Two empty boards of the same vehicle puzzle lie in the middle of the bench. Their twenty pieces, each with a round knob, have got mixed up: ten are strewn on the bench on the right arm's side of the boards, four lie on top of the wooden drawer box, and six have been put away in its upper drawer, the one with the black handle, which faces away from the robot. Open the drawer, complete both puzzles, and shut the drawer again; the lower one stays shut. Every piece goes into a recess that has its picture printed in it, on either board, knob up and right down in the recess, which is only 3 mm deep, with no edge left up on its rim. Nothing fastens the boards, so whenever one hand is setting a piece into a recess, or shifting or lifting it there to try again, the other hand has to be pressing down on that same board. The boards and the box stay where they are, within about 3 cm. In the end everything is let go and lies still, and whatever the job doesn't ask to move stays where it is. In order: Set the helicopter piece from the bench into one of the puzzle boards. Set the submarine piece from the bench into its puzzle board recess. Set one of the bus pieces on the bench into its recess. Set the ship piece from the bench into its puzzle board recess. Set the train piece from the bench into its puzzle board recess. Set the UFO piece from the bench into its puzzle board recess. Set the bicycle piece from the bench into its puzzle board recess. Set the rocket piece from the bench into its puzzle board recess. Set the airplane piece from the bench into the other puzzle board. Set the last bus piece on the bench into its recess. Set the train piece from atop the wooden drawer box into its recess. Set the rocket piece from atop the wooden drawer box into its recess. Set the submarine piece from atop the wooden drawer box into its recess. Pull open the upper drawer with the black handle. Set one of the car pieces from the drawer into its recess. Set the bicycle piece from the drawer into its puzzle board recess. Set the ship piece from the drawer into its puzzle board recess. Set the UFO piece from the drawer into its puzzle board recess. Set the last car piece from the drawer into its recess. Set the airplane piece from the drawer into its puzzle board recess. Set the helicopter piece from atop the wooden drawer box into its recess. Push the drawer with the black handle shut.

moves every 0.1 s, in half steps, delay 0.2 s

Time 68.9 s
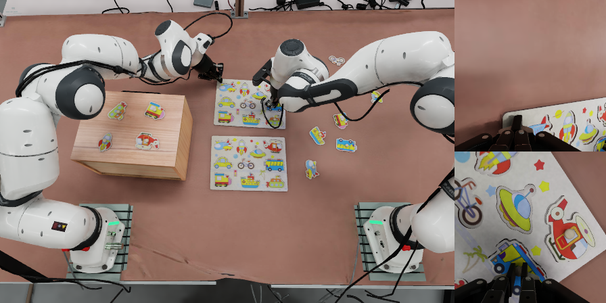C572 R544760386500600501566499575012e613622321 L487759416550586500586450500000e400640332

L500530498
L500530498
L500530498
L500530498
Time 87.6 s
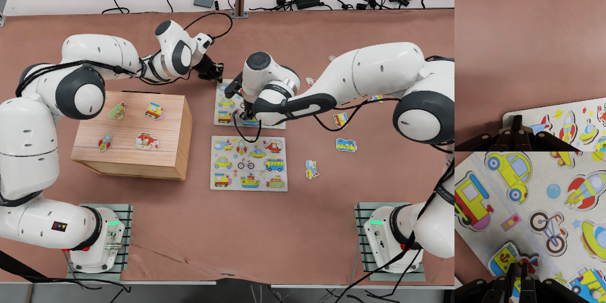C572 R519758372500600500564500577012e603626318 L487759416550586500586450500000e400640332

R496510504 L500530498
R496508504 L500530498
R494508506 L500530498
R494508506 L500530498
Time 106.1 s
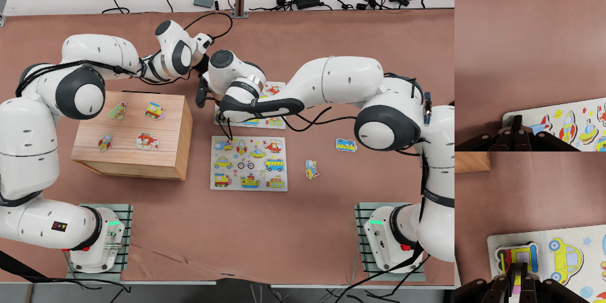C572 R492757374499600501516499599012e590644320 L487759416550586500586450500000e400640332

R502498496 L500532498
R502498496 L500532498
R502498496 L500532498
R502498496 L500530498
R502498496 L500530498
R502498498 L500530498
L500530498
L500530498
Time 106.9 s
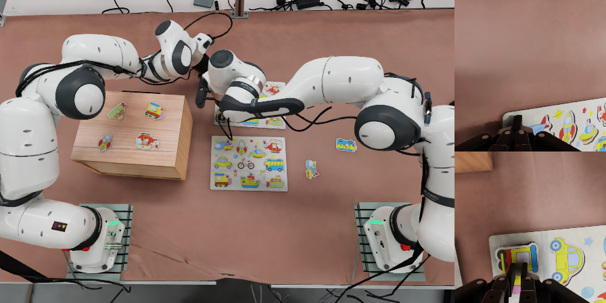C572 R492756374499600500516500599012e590644320 L487759416550586500586450500000e400640332

L500530498
L500532498
R500504496 L500532498
R500508496 L500532498
R500512496 L500530498
R500514496 L500530498
R500512498 L500530498
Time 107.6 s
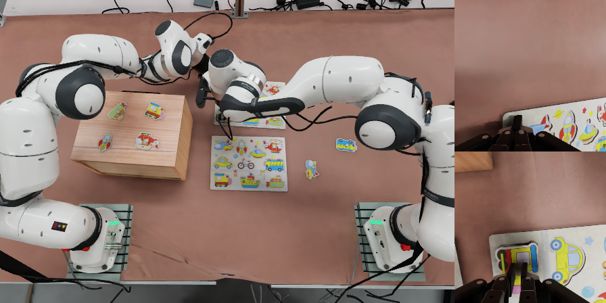C572 R493757373500600500516501599012e590645320 L487759416550586500586450500000e400640332

R498510500 L500530498
R498506502 L500530498
R496504502 L500530498
R496504502 L500530498
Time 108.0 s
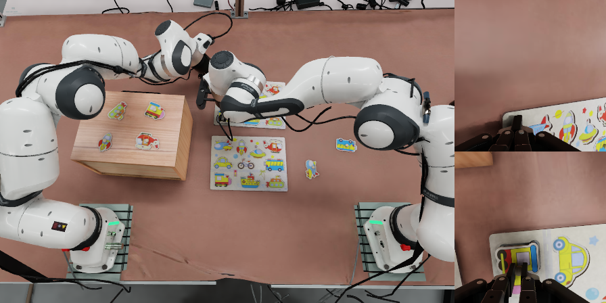C572 R493758373500600499516501599012e590645321 L487759416550586500586450500000e400640332

R496504502 L500532498
R496504502 L500532498
R496506504 L500532498
R496506504 L500530498
R496504504 L500530498
R496504504 L500530498
R496504504 L500530498
R494504504 L500530498
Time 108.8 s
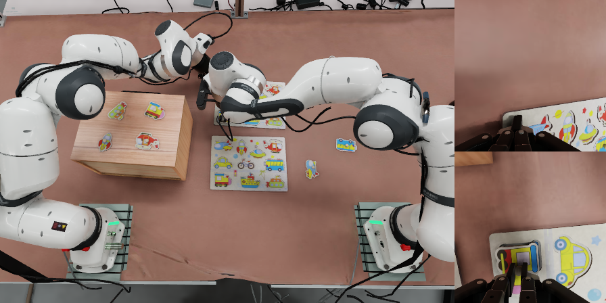C572 R493759372500600498516501599012e590646321 L487759416550586500586450500000e400640332

R494506504 L500530498
R494508506 L500530498
R494508506 L500530498
R494508506 L500530498
R494510506 L500530498
R494510506 L500532498
R496510504 L500532498
R498510504 L500532498
R498510504 L500530498
R498510504 L500530498
R498510504 L500530498
R498510504 L500530498
R498510504 L500530498
R498510502 L500530498
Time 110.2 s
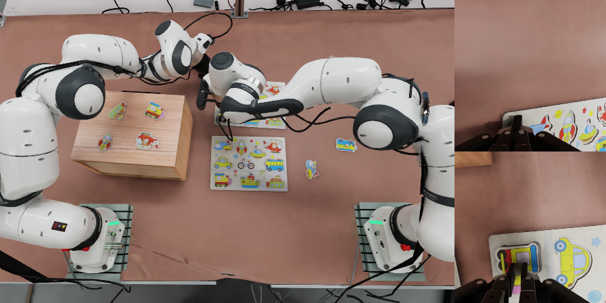C572 R493759373500600499516501599012e590646321 L487759416550586500586450500000e400640332

R500508500 L500530498
R502504500 L500530498
R502504500 L500530498
R502504502502500498490 L500530498
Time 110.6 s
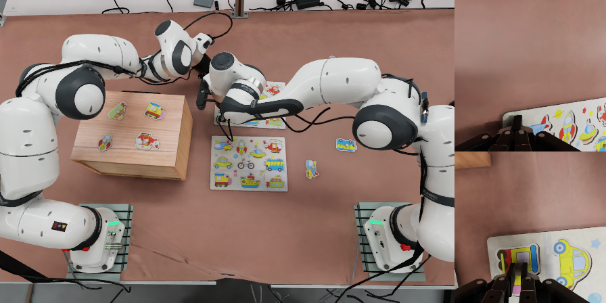C572 R492760373499600499516501599012e590646321 L487759416550586500586450500000e400640332

R502504502 L500532498
R504502504504502498490 L500532498
R504502504 L500532498
R504500506506502496490 L500530498
R506498506506502496490 L500530498
R506496506506502496490 L500530498
R506496504506502496490 L500530498
R506494504504502496490 L500530498
R506494504504502496490 L500532498
R506494504504502496490 L500532498
R506492504504502496490 L500532498
R506492504504502496490 L500532498
R508492504 L500530498
R500500500500500500490 L500530498
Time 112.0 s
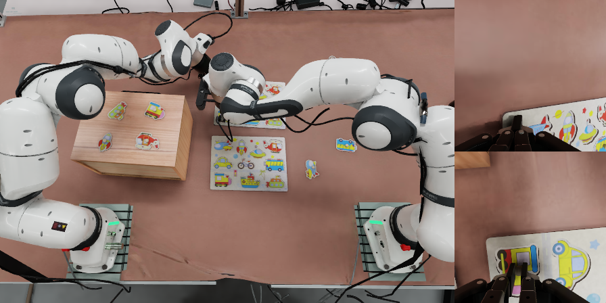C572 R492760373499600500516500599012e589646321 L487759416550586500586450500000e400640332

L498530498
L498532498
L498532498
L500532498
L500532498
L500532498
L498530498
L500530498
L500530498
L498530498
L498530498
R500500500500500500517 L500530498
R500500500500500500517 L500530498
R500500500500500500517 L498530498
R500500500500500500509 L500530498
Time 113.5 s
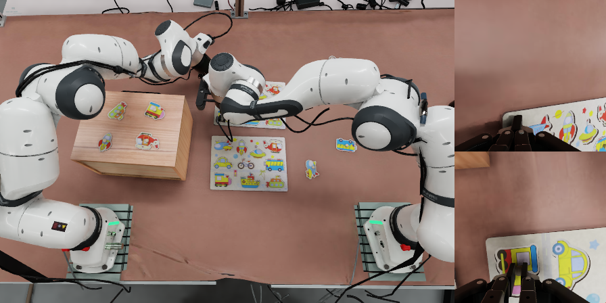C572 R492760374499600500516500599020e589646320 L487759416550586500586450500000e400640332

L498532498
L498532498
L500532498
L498532498
L498530498
L500530498
L500530498
L500530498
L498530498
R500482500 L500532498
R500466500 L498532498
R514440502 L500532498
R530416503 L498532498
